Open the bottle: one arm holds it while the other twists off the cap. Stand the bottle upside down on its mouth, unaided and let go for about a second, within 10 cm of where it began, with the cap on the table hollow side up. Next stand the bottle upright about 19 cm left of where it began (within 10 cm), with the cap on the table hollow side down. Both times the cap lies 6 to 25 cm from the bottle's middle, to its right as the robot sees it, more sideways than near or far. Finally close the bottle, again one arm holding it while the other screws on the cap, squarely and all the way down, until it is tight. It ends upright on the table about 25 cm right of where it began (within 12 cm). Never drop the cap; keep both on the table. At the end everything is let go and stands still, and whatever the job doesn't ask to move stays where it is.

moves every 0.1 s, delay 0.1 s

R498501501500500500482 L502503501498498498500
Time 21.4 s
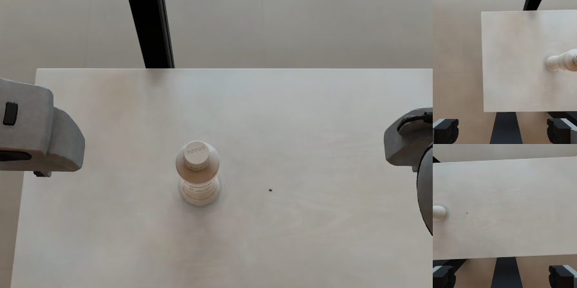C569 R571642296499600501600501497078e570557180 L445644295499600499600501499078e445556182

R495502502500500500484 L503507502497497497500
R489504503 L507514504493494493500
R485506505500500500505 L510518506491491491500
R480507506 L512521508489490489500
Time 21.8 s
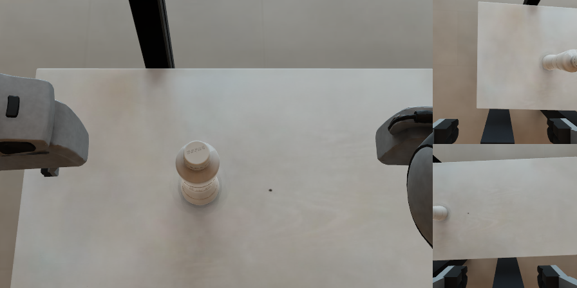C569 R568643297499600501600501497059e570556181 L446648296506600492600494507078e445554188

R478508508 L512521508489489489500
R474509509 L512521507489489488500
R473510510 L512521508489489489500
R472510509500499500500 L513521508489489489500
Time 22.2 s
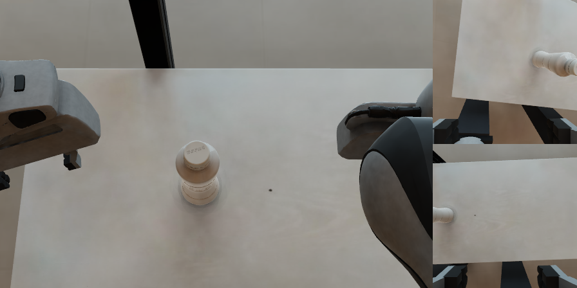C569 R558646299499600501600501498059e570554187 L451658298525595479595481525078e443550204

R472510509 L513521508489489489500
R472510509 L512521507489489489500
R472510510 L512521508489489488500
R472510510499500500500 L512522509489490488500
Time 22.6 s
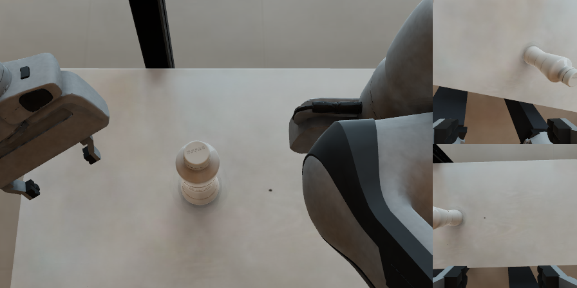C569 R547651303499600501600501499059e569552195 L456667300544585470585472545078e443550221

R472509510 L512522509490490489500
R472510510 L512521508490489489500
R472510509500499500500 L512520508490489488500
R472510509 L511521508489489488500
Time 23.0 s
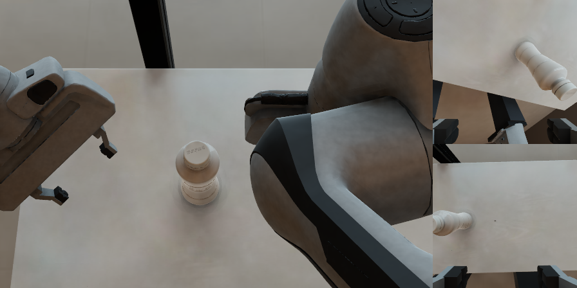C569 R535655306499600500600501499059e567550204 L462676303563570466570468563078e443554238

R472509510 L510522509489489489500
R473510510 L511522508489489489500
R473510509 L511521508490489488500
R472510509 L511522509490489488500
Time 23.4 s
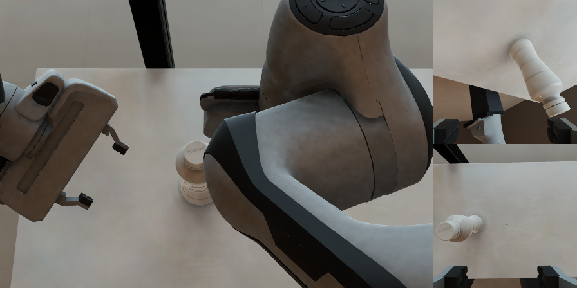C569 R524659310499600500600501500059e564550214 L466685306579553468553469579078e443561254

R472510509500499499500 L511522509490489489500
R473511509 L512522509489489489500
R474512508 L512521509489489489500
R474513506 L511522509490489488500
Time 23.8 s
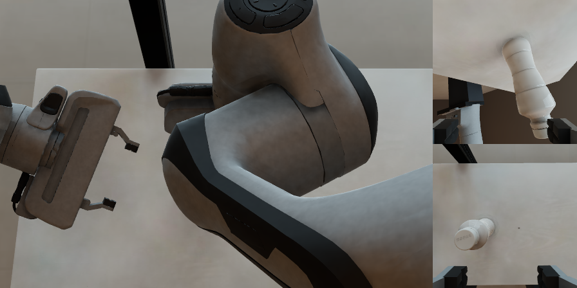C569 R512663313499600500600501501059e561551224 L471695309591534476533476591078e440571267

R474514505 L511522509490489489500
R484509503 L506513505494494493500
R487508502 L506511506494495494500
R488508501 L507511507492493493500
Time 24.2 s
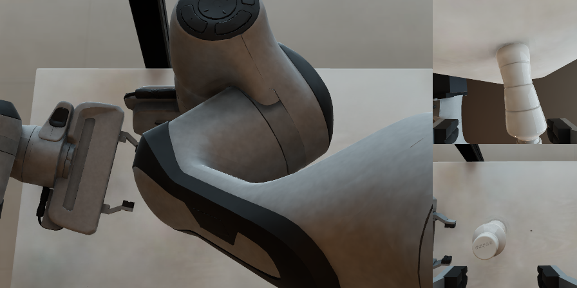C569 R504668314500600500600500501059e559553232 L475702311597519484519484597078e437582277

R485509501 L507516505494493493500
R490507502 L505514503495494494500
R494504502 L504507506496495495500
R494504500 L504507504496496495500
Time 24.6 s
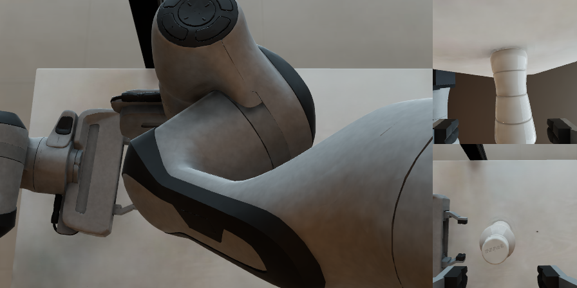C569 R499671315500600500600500501059e557554236 L477707313599509493508492599078e435588282

R494504500 L504509503496496496500
R495503501 L503507503497496497500
R497502501 L502503502
R496503501 L502504502498499498500
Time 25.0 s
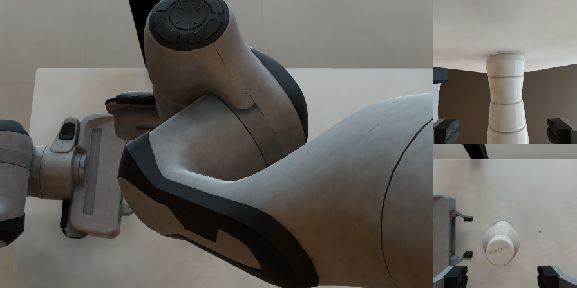C569 R498672315500600500600500501059e557554237 L479710314600504498502497600078e433593284

R495503501 L503505503497498497500
R495503501 L503507503497497497500
R497502500 L501504501
hold
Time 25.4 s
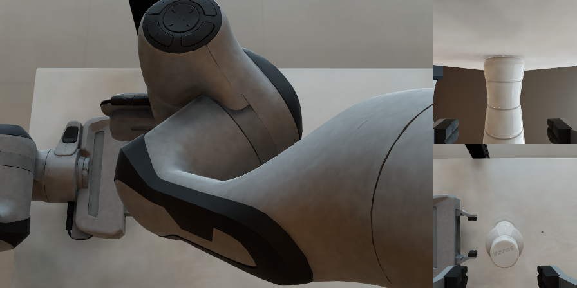C569 R496673315500600500600500501059e556555239 L480711314600501500500500600078e432595285

hold
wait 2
R500506501 L510500500
R500511501 L519501500
R500517501 L528502500
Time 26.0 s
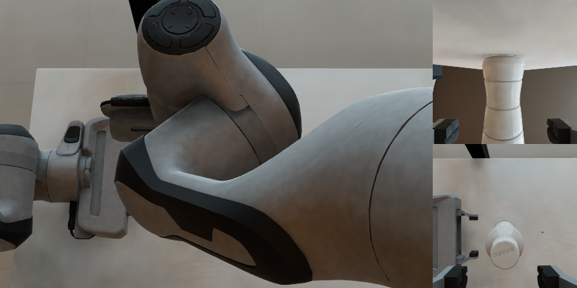C569 R496675315500600500600500501059e556555239 L482711315600500500500500600078e433595285

R501517501 L527502499
R501514500 L522502500
R501511500 L516502500
R500508500 L513502500
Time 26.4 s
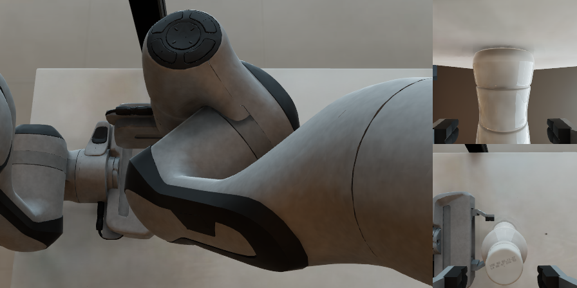C569 R496681315500600500600500501059e555557244 L492712315600500500500500600078e437595286

R500505501 L508502499
R500504501 L507502499
R501504501 L506501500
R501505501 L508502500
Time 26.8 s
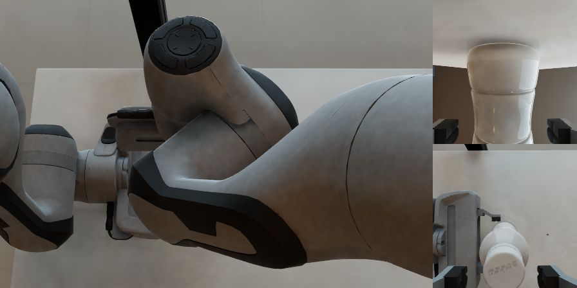C569 R496683315500600500600500501059e555558245 L495712314600500500500500600078e438595286

R500505501 L509502500
R500505500 L508502500
R500505500 L508502500
R500503501 L505502500
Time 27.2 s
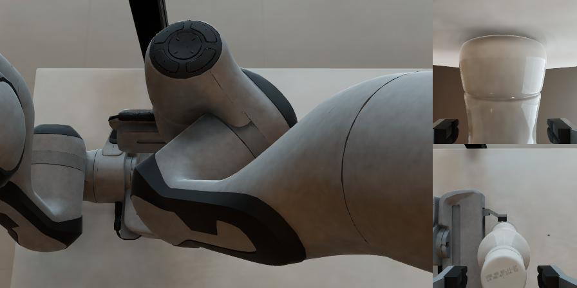C569 R496685315500600500600500501059e554558247 L499712315600500500500500600078e439595286

L502502500
hold
hold
hold
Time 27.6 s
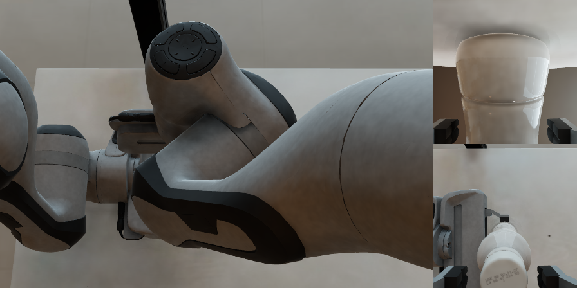C569 R496685315500600500600500501059e554559247 L499712314600500501499500600078e440595286

hold
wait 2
R501500500500500500460 L500500500500500500460
R500500500500500500460 L500500500500500500460
R500500499500500500460 L500500500500500500460
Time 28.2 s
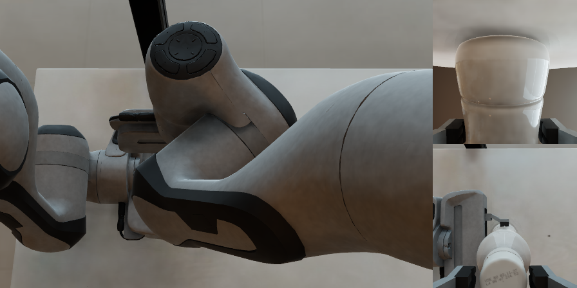C569 R496685315500600500600500501041e554559247 L500712315600500501499500600057e440596286

R500500499500500500463 L500500500500500500460
R500500499500500500463 L500500500500500500460
R500500499500500500463 L500500500500500500460
R500500499500488500490
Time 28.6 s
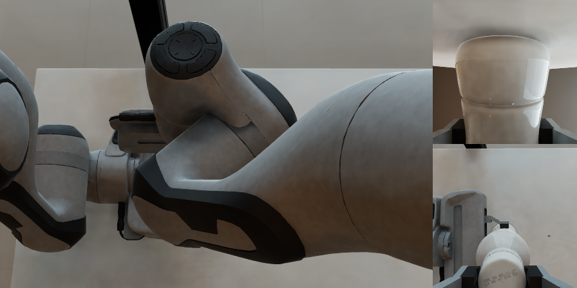C569 R496685315500600500600500501037e554559247 L500712315600500501499500600053e440596286

R500500500500476500490
R501500500499462500490
R501499500499451500490
R501499500499449500490
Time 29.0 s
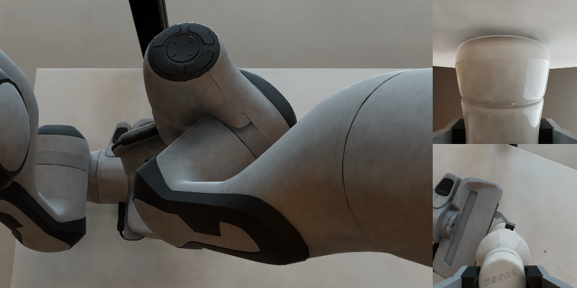C569 R496685315500600500589500545037e555559248 L500712314600500500500500600053e440596286

R500499501500449500490
R501499501500449500490
R501499501499449500490
R501497501499464500490
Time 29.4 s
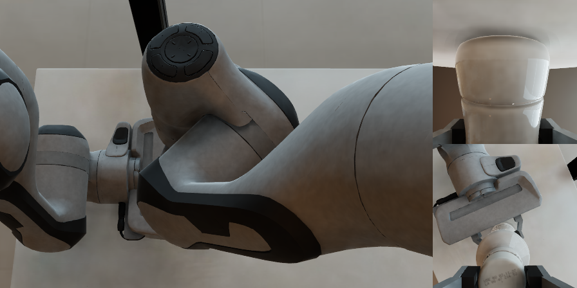C569 R496685315501600501529499596037e557559249 L500712314600500501499500600053e440596286

R501496501499479501490
R501490501500489501490
R501486500500497500490
R502488500
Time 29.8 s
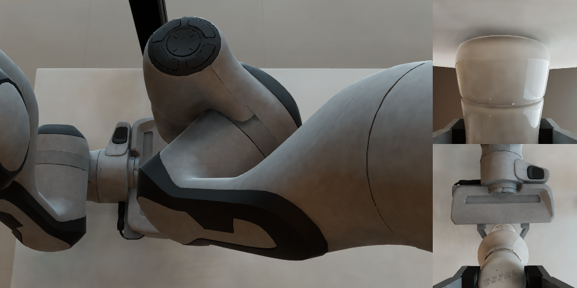C569 R496683315500600500500500600037e558558248 L500712315600500501499500600053e440596286

R501491499
R501493500
R501491500
R500491500
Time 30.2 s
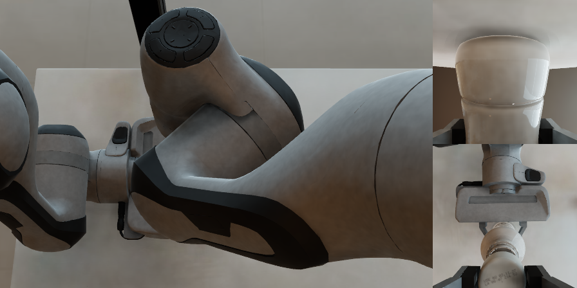C569 R497679315501600500500500600037e558557245 L499712315600500501499500600053e440596286

R500493500
R501493501
R500494500
R500496500
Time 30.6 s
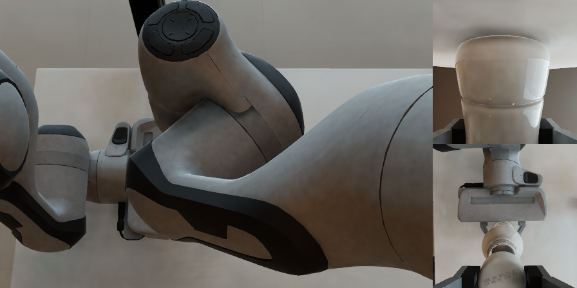C569 R497676315501600500500500600037e558556242 L499712315600500501499500600053e440596286

hold
hold
hold
hold
R504496501497501503490
